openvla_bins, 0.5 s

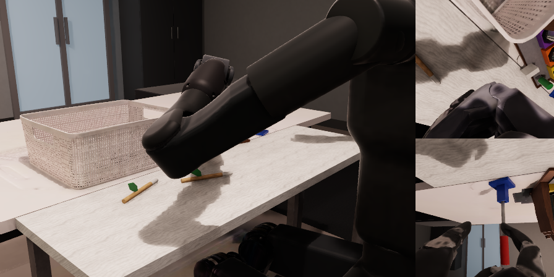R 272 -108 1212, -37 44 82, -87 14 -47, 35, tips 7 92 171, 8 148 180, -12 101 122, -23 102 122, -37 101 124. L 15 -46 1026, 18 86 48, 3 -49 87, 25, tips 29 110 163, 31 159 167, 30 111 106, 50 114 101, 65 118 97. Camera 357, 0 -96 -28

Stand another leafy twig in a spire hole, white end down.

128 128 128 128 128 128 111 128 128 128 128 128 128 128 128 128 128 128 128 128 128 128 115 150 88 121 115 77 85 128 128 128 128 128 128 128 128 128 128 128 128 128 128 128
